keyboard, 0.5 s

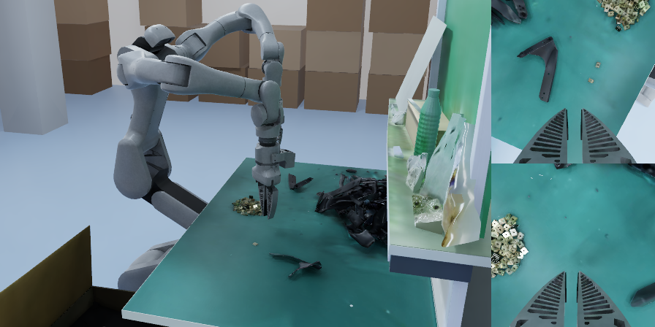R 73 749 1578, 1 100 1, 52 0 -85, 20. L 105 696 2053, 1 100 -1, -98 0 -18, 24. Camera 812, 0 34 94, 100 0 0

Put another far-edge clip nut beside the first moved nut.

R> d40 f3 w122 e13 x1
